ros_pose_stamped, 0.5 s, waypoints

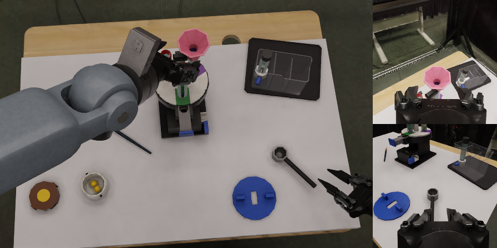R 388 -282 83, 61 50 -62, 63 -77 1, 29. L 611 23 286, 57 -41 -71, -58 -81 0, 77. Camera 175 44 1147, 32 -2 -95, -7 -100 0
right_pose: {position: {x: 0.3881, y: -0.2822, z: 0.0832}, orientation: {x: -0.846, y: -0.304, z: -0.413, w: 0.144}}
right_gripper: {position: 0.0291}
left_pose: {position: {x: 0.6114, y: 0.0234, z: 0.2858}, orientation: {x: 0.880, y: -0.283, z: 0.363, w: 0.116}}
left_gripper: {position: 0.0765}

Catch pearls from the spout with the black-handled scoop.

right_pose: {position: {x: 0.3653, y: -0.2866, z: 0.0694}, orientation: {x: -0.849, y: -0.299, z: -0.410, w: 0.145}}
right_gripper: {position: 0.0282}
left_pose: {position: {x: 0.6135, y: 0.0208, z: 0.2917}, orientation: {x: 0.880, y: -0.283, z: 0.364, w: 0.118}}
left_gripper: {position: 0.0771}
